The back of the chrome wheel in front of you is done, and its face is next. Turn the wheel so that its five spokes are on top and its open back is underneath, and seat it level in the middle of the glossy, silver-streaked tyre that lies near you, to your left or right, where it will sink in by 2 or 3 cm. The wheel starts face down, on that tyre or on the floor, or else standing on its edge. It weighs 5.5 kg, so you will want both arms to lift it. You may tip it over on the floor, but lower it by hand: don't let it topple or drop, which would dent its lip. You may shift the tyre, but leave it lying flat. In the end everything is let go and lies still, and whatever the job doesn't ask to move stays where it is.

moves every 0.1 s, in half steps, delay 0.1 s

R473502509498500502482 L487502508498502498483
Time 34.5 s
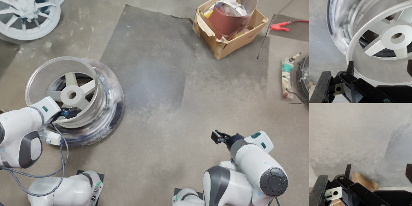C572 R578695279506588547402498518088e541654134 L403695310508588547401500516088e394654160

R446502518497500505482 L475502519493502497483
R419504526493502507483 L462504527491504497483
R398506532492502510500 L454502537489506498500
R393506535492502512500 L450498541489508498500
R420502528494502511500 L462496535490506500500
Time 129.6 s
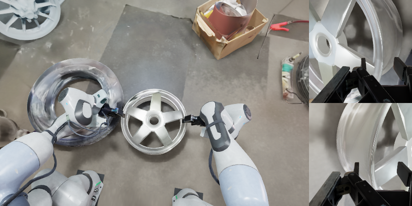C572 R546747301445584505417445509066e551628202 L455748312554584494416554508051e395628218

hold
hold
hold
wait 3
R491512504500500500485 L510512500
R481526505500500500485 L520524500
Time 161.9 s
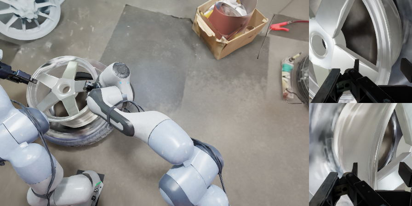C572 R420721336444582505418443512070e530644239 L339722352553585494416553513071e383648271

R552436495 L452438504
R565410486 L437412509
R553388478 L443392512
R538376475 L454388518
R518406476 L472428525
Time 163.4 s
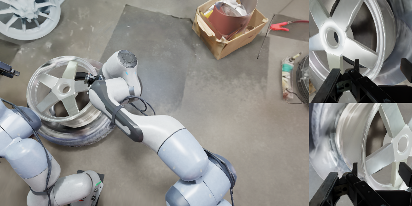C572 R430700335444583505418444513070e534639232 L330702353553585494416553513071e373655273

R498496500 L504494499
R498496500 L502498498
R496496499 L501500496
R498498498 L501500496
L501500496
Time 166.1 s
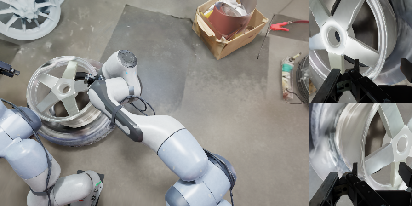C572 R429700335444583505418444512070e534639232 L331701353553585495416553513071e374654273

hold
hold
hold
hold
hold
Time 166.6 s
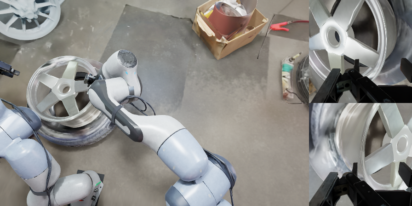C572 R429700335444583505418444512070e534639232 L331701353553585495416553513071e374654273

hold
hold
hold
hold
hold
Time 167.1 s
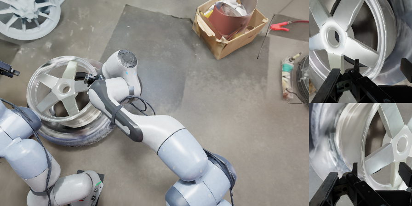C572 R429700335444583505418444512070e534639232 L330701353553585495416553513071e374654273

done
